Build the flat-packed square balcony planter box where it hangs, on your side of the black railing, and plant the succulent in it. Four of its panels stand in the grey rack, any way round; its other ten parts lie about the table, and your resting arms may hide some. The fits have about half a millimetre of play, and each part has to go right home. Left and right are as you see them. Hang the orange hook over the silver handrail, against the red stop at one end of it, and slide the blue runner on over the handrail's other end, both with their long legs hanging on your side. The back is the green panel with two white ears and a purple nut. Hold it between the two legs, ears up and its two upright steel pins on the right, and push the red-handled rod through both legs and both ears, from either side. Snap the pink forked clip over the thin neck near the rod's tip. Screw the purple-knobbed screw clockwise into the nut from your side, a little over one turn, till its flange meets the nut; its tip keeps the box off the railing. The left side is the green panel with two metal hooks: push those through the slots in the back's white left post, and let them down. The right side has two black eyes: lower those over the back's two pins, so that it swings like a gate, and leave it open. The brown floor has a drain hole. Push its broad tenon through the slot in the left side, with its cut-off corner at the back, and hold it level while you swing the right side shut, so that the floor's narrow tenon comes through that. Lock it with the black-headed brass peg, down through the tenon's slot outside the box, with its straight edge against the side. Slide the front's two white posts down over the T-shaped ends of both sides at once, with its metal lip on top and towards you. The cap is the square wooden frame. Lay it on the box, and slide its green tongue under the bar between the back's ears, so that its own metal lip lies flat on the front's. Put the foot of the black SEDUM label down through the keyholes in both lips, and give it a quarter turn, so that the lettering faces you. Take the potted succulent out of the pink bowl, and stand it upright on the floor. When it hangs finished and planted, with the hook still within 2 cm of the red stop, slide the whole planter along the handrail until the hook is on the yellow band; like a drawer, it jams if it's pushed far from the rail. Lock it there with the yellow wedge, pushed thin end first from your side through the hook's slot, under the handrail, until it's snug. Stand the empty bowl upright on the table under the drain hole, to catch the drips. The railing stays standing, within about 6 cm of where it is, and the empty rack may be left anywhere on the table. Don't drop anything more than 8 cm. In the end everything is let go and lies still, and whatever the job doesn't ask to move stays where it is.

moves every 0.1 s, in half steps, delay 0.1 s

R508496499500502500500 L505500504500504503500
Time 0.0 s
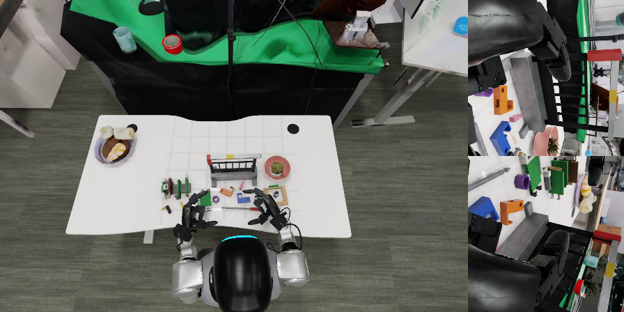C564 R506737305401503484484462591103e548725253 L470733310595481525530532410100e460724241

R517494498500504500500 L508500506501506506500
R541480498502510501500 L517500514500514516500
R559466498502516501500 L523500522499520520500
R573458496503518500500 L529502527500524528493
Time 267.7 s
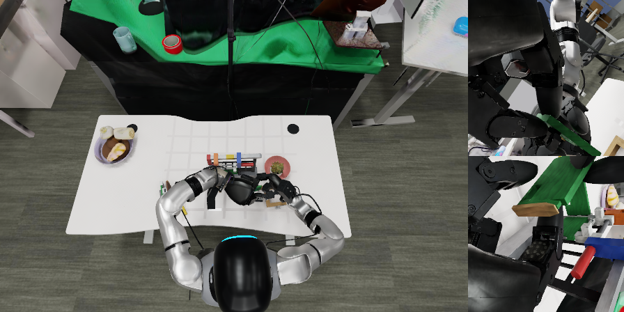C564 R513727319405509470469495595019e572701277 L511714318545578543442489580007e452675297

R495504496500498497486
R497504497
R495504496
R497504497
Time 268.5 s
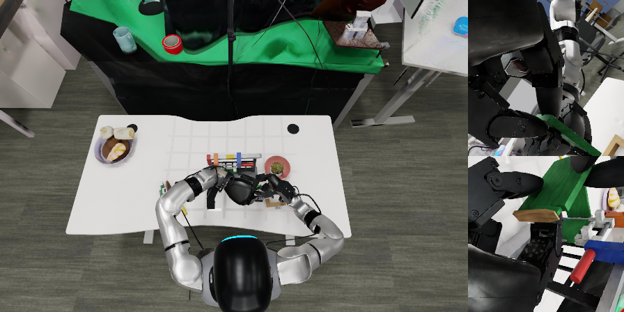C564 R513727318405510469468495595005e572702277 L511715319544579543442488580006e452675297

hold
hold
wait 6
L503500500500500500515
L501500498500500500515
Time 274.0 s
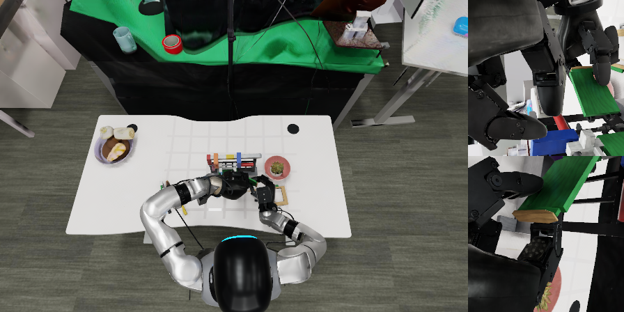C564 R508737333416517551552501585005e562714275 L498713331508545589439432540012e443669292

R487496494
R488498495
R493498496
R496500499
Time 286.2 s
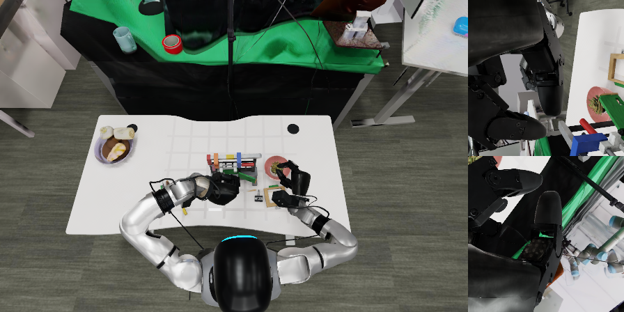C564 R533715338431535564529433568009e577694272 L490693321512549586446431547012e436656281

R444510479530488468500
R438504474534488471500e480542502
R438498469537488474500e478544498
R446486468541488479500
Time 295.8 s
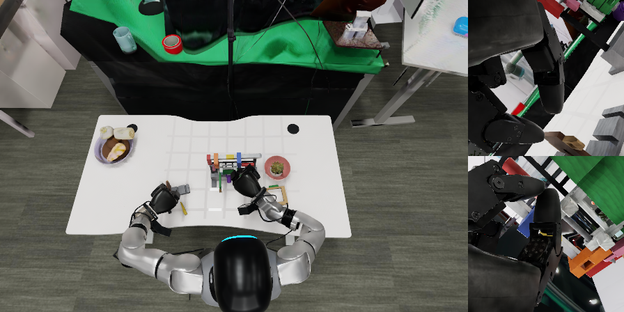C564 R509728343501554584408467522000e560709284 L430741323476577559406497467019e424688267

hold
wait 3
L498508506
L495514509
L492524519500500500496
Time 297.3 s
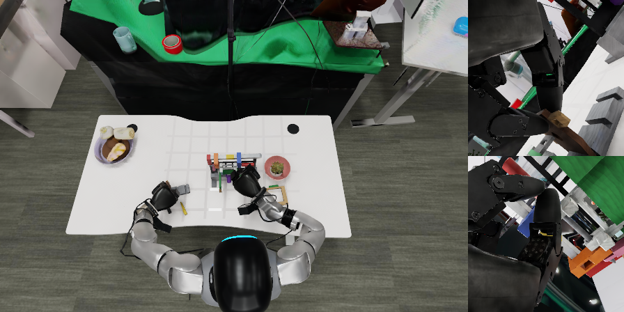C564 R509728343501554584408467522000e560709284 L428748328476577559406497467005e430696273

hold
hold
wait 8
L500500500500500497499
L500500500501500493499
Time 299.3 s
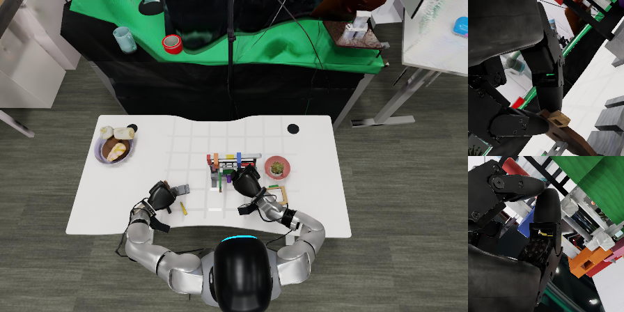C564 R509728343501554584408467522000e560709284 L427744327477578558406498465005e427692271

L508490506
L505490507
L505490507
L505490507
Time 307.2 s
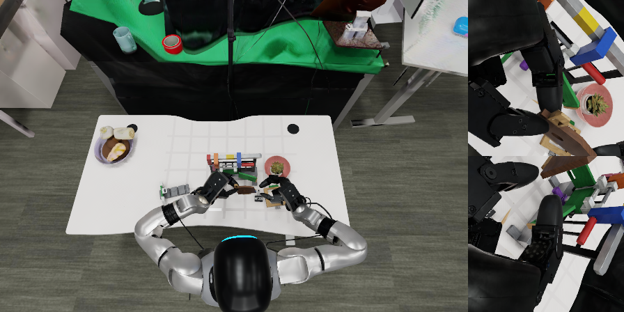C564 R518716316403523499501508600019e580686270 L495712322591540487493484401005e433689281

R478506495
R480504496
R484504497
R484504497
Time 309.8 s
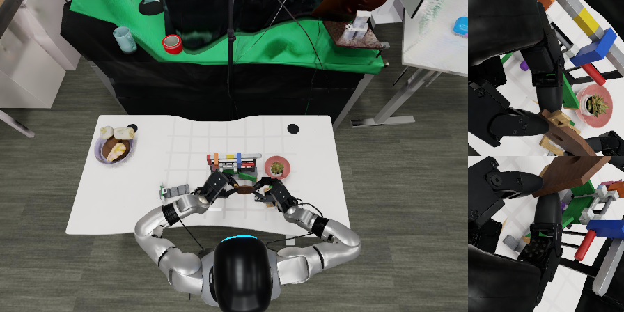C564 R512718316403524500502509600005e579690272 L495712322591540488493484401005e433689281

L500500500500500500512
L500500500500500500508
R502504501 L500500500500500500507
R502504501 L500500500500500500506
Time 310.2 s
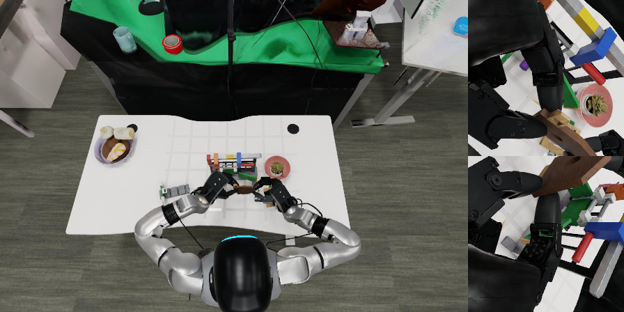C564 R512718315403523499501509600005e579690272 L495712322591539487493484401010e433689281

R502504501 L500500500500500500505
R504504501 L500500500500500500505
R504504501 L500500500500500500505
L493498502500500500505
L486494501500500500505
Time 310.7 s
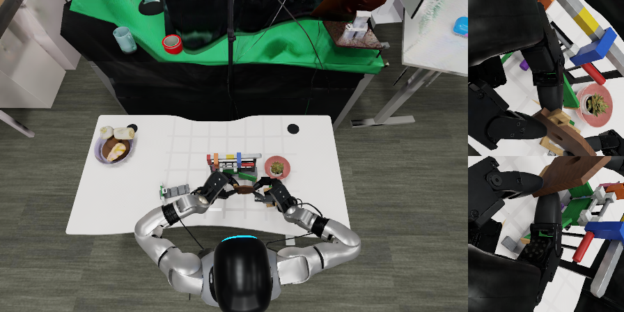C564 R512718316403523500502509600005e579690272 L495712322591539487493484402011e433689281

L479490503502500501505
L478488505503500500505
L481488505501500498505
L482488506
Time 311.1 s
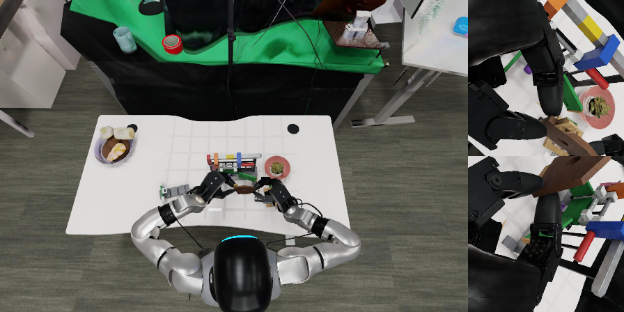C564 R512718315403523500502509600005e579690272 L492711322591539487493483402011e431688280

L487492503
L486494504
L486492504
L482490506
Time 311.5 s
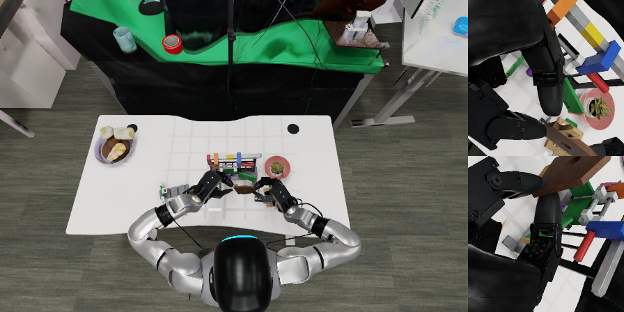C564 R512718315403523500502509600005e579690272 L490710323591539486493483402012e430686278

L488492505
L493494505
L496498505
L496498505
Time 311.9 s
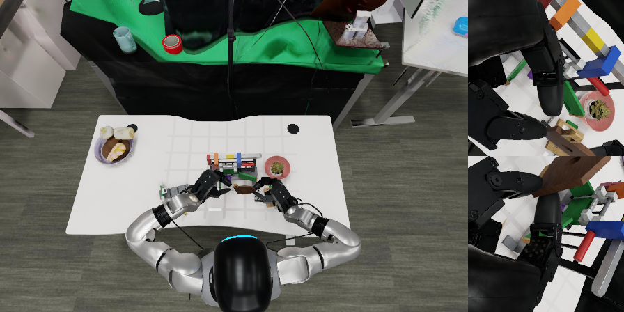C564 R512718315403523500502509600005e579690272 L489709323591539486492483402012e429685278

L496498505
L496498505
L496498505
L497500503
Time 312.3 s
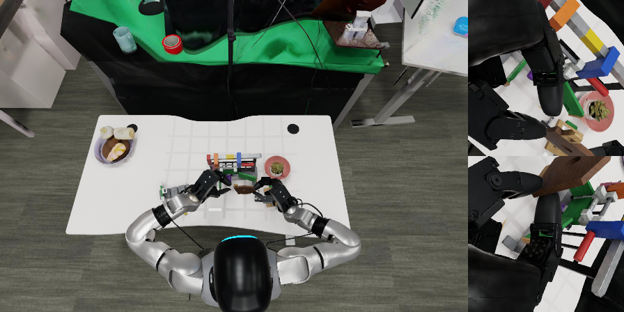C564 R512718315403523500502509600005e579690272 L489709323591539487492484402012e429685277

hold
hold
hold
L496498502504500501505
L493496505509500502505
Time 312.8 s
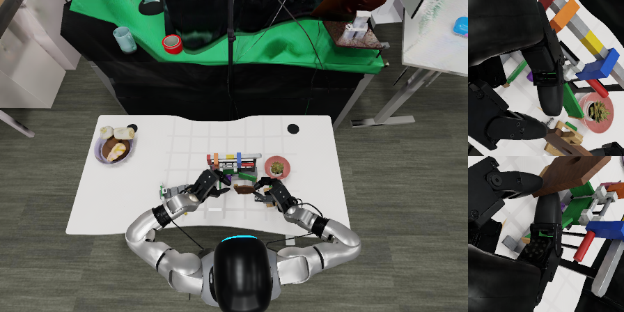C564 R512718315403523500502509600005e579690272 L488709323591539487493485401012e428685277

L486490507520500504505
L482484506530502504505
L482478503539506506506
L485474503543508507506
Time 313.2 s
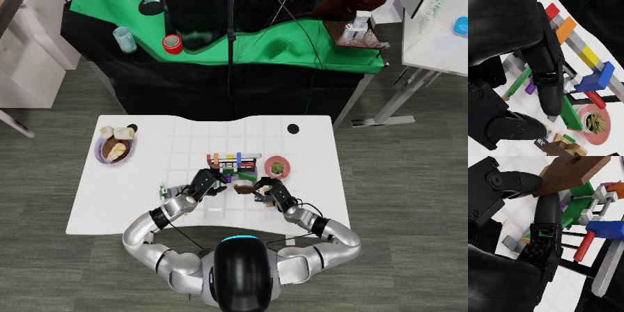C564 R512718315403523500502509600005e579690272 L485707325590543493494496400012e427685275

L490472499545512509506
L493472499545514512506
L497472497545516512506
L501474496542518512506
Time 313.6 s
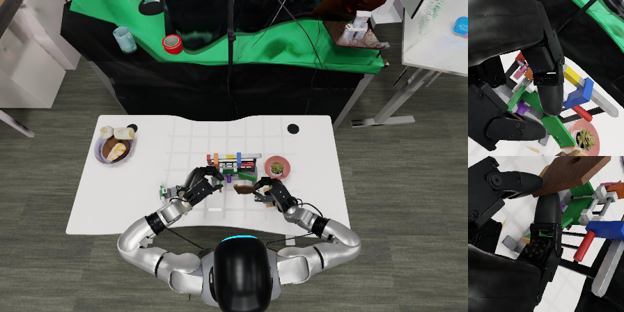C564 R512718315403523500502509600005e579690272 L482702325587549500489521403014e425684271

L502478494541518513506
L504480493540520515506
R496500499499498504499 L505484491538520516506
R493500499496496507499 L505484491537520515505
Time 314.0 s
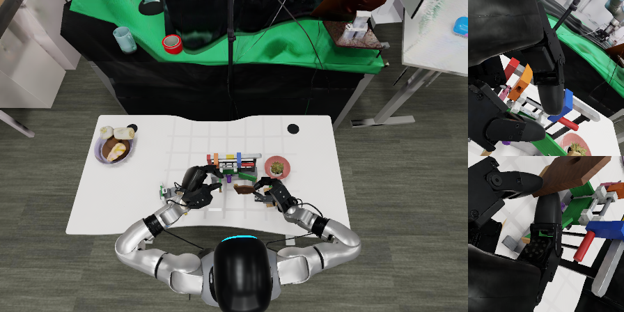C564 R512718315403523499502509600005e579690272 L482697325583555505476543413015e424683269

R485502496490492515499 L504488493536520517505
R481504492484490523499 L504490493536520517505
R475506489477490530499 L503492490536520517506
R472508487473490532499 L505494488537520515506
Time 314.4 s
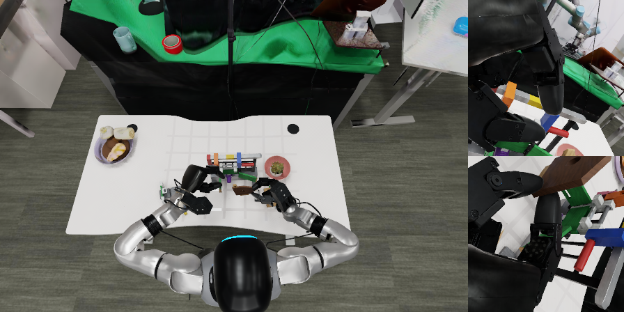C564 R510718315401514494496515599005e578692273 L483694324579561508462558428016e424682268

R469510484470490532499 L503496487537522515506
R467512483469490531499 L503496487537522515505
R464512480469490531499 L504498485535522514505
R461510481469490531499 L503498484535522514505
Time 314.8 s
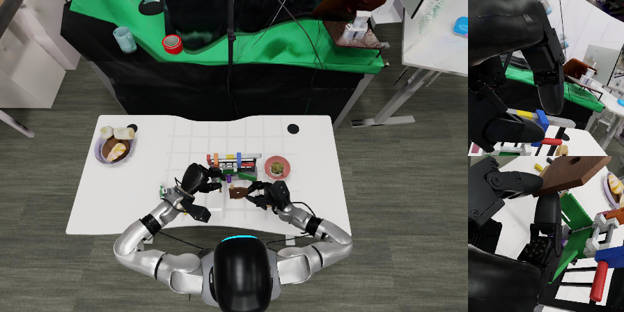C564 R505719312401494487486529595005e575698274 L484692321574566513448568448017e423682268

R460508479470486530499 L503500481534522513505
R460506479470484530499 L503500481534524513505
R463504485470480530499 L501500480534524510506
R465498489472480531499 L500500482535524508505
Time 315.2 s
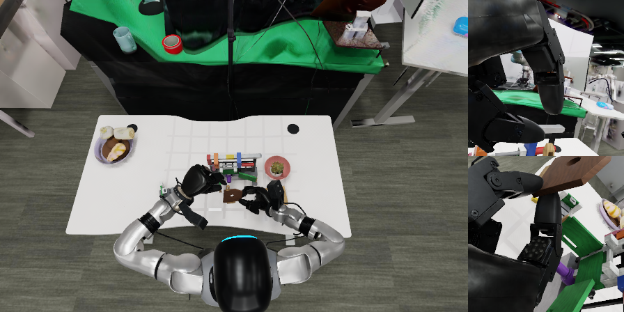C564 R500720309405474483473541587005e572703275 L485691318570569518437572471018e423682268

R474496497476480532499 L501496480536526507506
R480494499477480533499 L501496480536526507505
R487490503476482535499 L498496483536526507506
R492486504475484536499 L500496484536526504505
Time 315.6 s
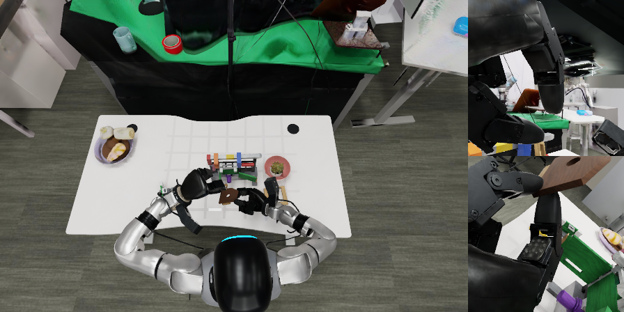C564 R497719310414454478456546577005e567707277 L485691314569569523430571497019e424683269

R494484501475486536499 L499498489535524505506e507514511
R494480501476488538499 L498500490536524507505
R493478499478490539499 L497500495535524508505
R493476499479490537499 L497502497535524511505
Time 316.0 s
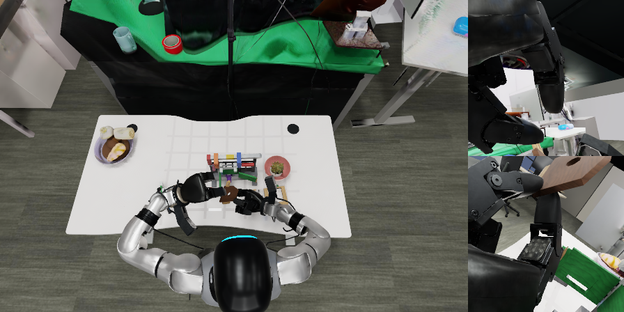C564 R497717310427435479441545567005e564710279 L485691311569567527428565524020e425684271

R496482499484492528499 L497502503535524511505
R497486497486494520499 L496504505534524513505
R496490499493496512499 L495506509529522512500
R494490498495498509499e491514489 L494508510525518513500
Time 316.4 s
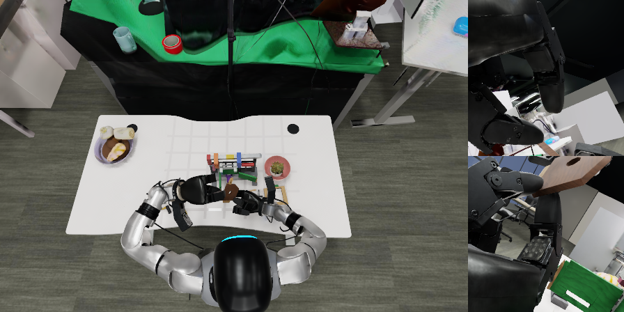C564 R497715311437424483433542562005e561712279 L485692311568566531428552547021e427685274

R494492498496498505499e491514489 L495506509516512508500
R495492496 L496502507510508506500
R497492497 L499498504507508504500
R494492495 L500496503506506502500
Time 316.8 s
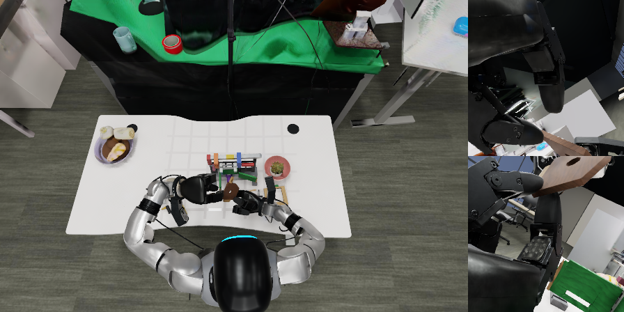C564 R497715311438423485433542562005e561714277 L484694312565568533429541557021e428684277

R494494495
R495494496 L504496498
R498496499 L506494499
L506494499
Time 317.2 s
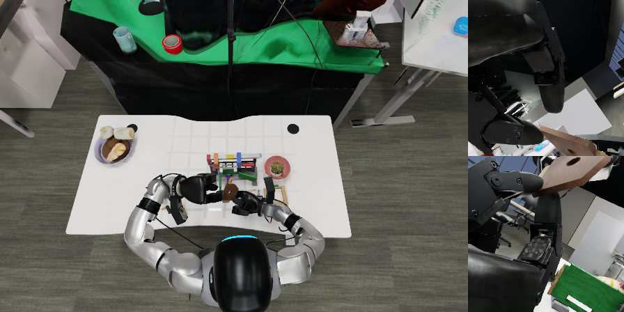C564 R497714310439423484432541561005e561714277 L483694313565568534429538559021e428684278

L504496498
L503496500
L503496500
hold
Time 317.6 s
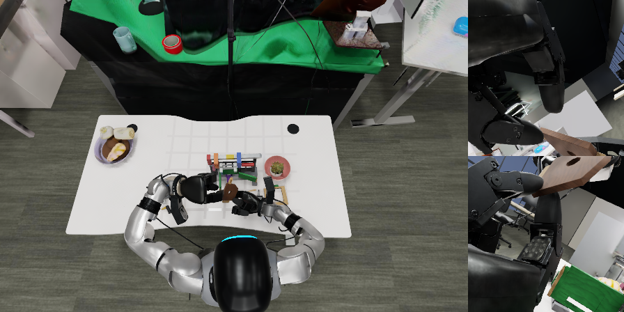C564 R497714310439422484432541560005e560714277 L484694312566568533430539559021e428684278

hold
hold
hold
L506508502
L513514506
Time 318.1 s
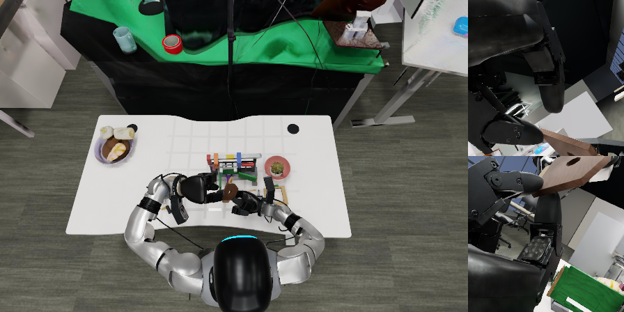C564 R497714310439422484432541560005e560714277 L484694313566567533430540559021e429684278

L516520508500500500496
L512524510
L509522511
L509520508
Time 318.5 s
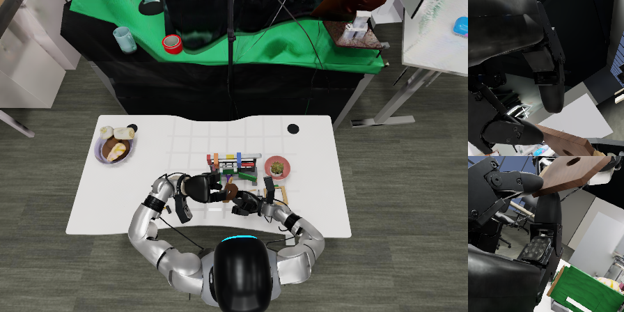C564 R497714310439422484432541560005e560714277 L487696314567567533431541560021e430685280

L506516505
L506516505
L506518505
L509518505
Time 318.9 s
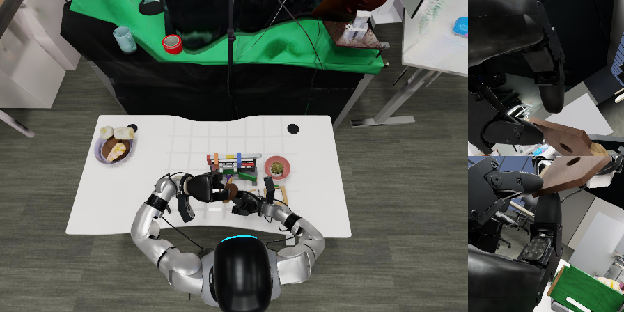C564 R497714311439422484432541560005e560714277 L489697315567566533431541560021e431687281

L505514504499498502481
L500510503499498502481
L499508502500498503488
L500504497
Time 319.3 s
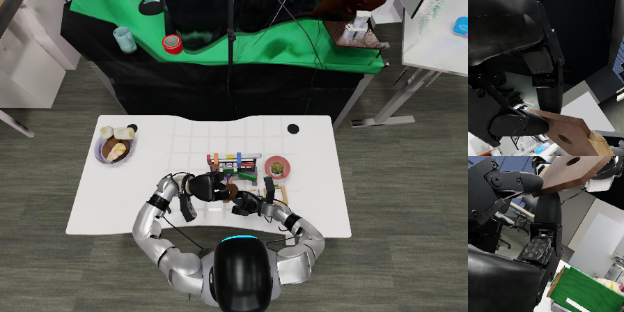C564 R497714310439422484431541560005e560714277 L490699316567567533430541559005e432688281

L500504497
L500504497
L500504497
L500504497
L500504497
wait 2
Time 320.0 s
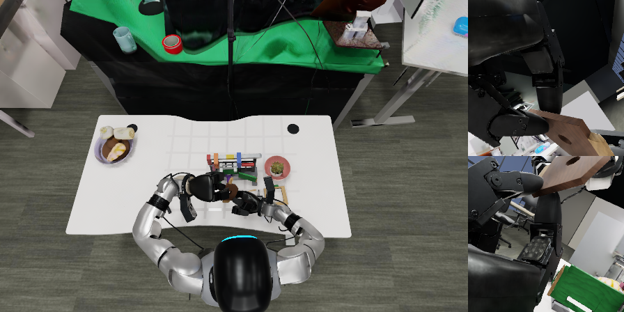C564 R497714311439422484432541560005e560714277 L490699316566567534430540559005e432688281

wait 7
R500498500502500501516
R500498500502500501516
R500498500502500501512
R498502499500500500508 L501494506
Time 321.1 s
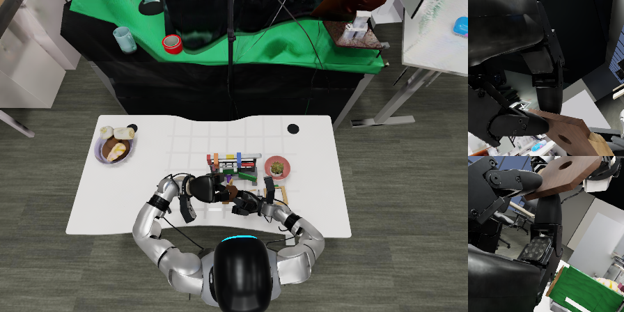C564 R497714311439422484432541561008e560714277 L489700315566568532430540559005e432688281

R498502499498500499507 L501492506
R498502499498500499506 L501494506
R500504500500500497505 L500494503
R500502500500498500505 L500494503
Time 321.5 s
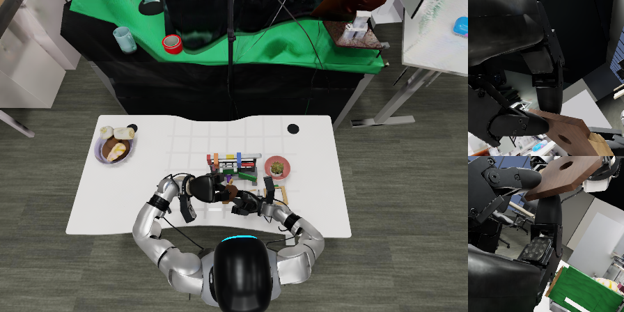C564 R497714311439422484432541561010e560714277 L489700315566568533430540559005e432688281

R501502498500498500505 L500494500
R504508501500500500505 L500496500
R509514502500500500505
R515520504498500499505
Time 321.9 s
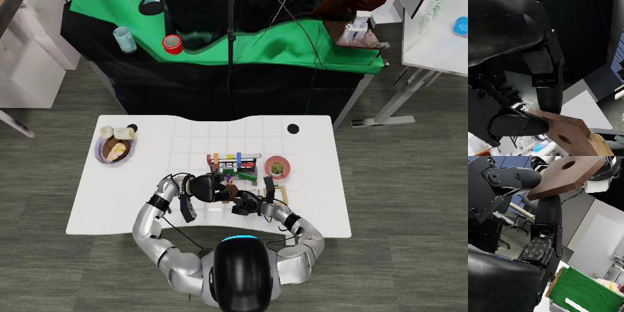C564 R497714311440422484431540561011e560714278 L489700315566568533430540559005e432688281

R515522504498500499505
R515520504500500500505
R512518505501500498505
R506512502501500498505
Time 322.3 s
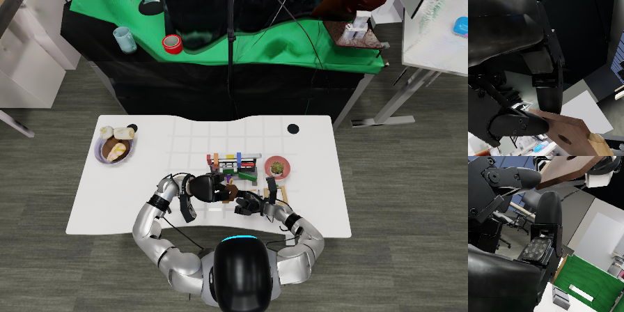C564 R500717311440422484432541560011e560714278 L489700315566567533430540559005e432688281

R506510502
R507512504
R510514503
R507510504
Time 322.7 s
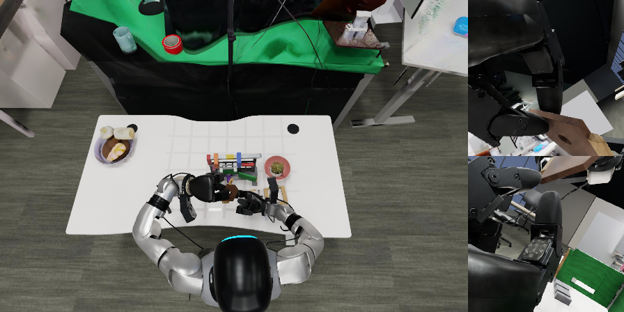C564 R501719312439422484432541560011e560714278 L489700315566567533430540559005e432688281

R503506503
hold
hold
hold
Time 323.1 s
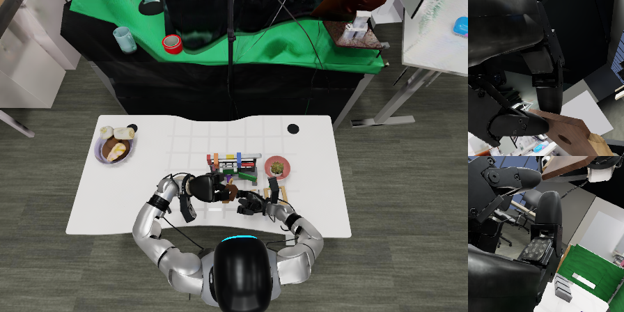C564 R502720312439422484432541560011e560714278 L489700315566567533430540559005e432688281

hold
R507504498501500498500 L501502498503502503499
R517508496501502496500 L501506498505504507499
R540520489505504488500 L505516497511508517499
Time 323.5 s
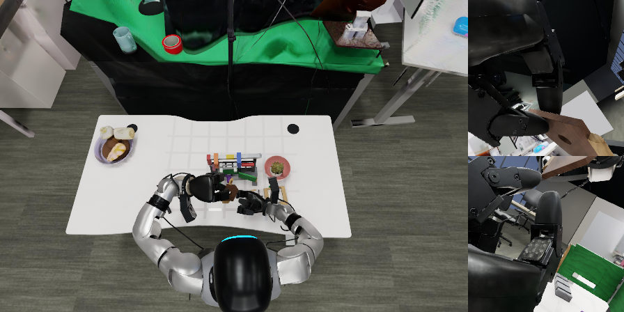C564 R502720312439423483432541561011e560714278 L490699315566567533430539560005e432688281

R558528483508504481500 L505526497517508527499
R571528481512502476500 L508532494518510531499
R575522479515500476500 L507532495518508531499
R571520481514500477500 L507528498517508530499
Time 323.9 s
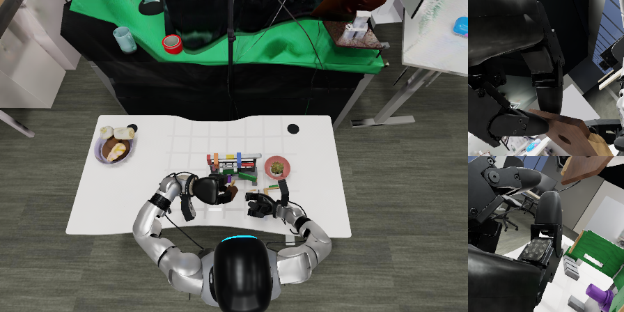C564 R512725310430431481438546564011e566711275 L491702314559572537429524566005e433686282

R573508491516498477496 L508532499517508530499
R577496504519494474500 L510534501518508531499
R568494510516496477500 L508532499517506527499
R552480531514498480500 L513534497515506526499
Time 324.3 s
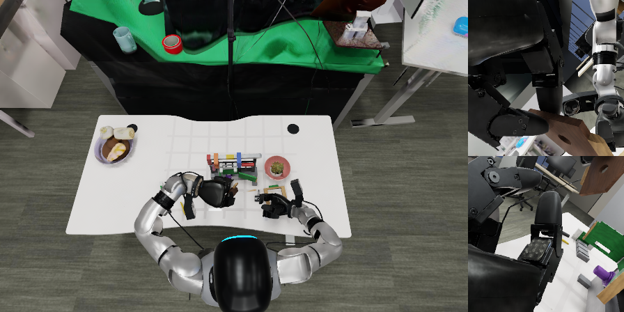C564 R524726308421444473443548567011e571705273 L493706314549576542430506571005e434685284

R539468551514500480500 L521538494515506526499
R538460563512500476500 L526540493515506528499
R528466563507504472500 L537546484514506530499
R520472564503508471500 L545552475514506533499
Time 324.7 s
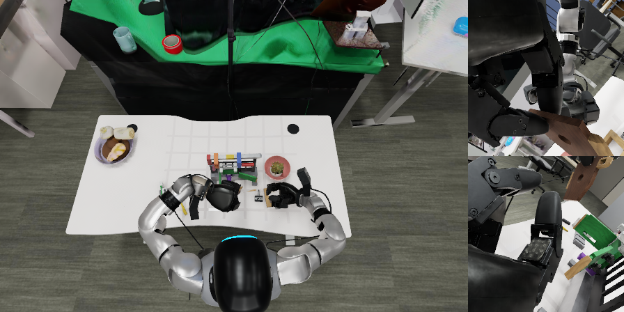C564 R529720315417457466447548570010e572699278 L497711312540579547433489574005e437686286

R512478557500510472500 L546552470511506530499
R510490550499514467500 L544548466517510530499
R511498546496516461500 L543544461521512531499
R515506538499516455500 L537538465530514530499
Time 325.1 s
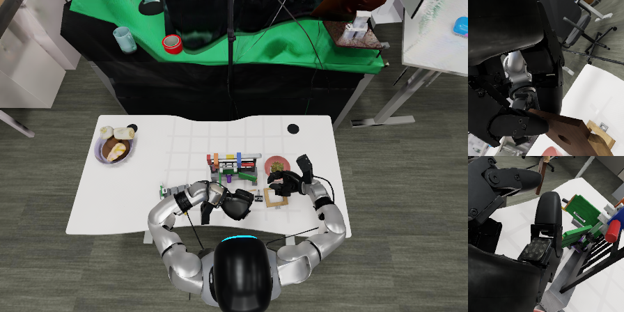C564 R529717325409472469459555573010e572694283 L506719307529580553440472575005e443689290

R513512532499514455500 L527532473534514528499
R516518524502512454500 L520524485539514525499
R519522521503512456500 L516520493542514522499
R526524519506512455500 L513518500543512520499
